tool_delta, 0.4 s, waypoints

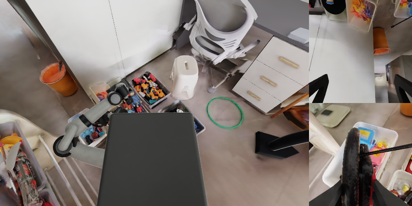R -395 993 459, -83 54 13, 28 21 94, 33. L -230 755 556, -50 71 49, -69 2 -72, 89. Camera 1392, 1 86 52, 100 -1 0

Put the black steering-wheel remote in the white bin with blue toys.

R510468541501494495467 L500500500500500500500
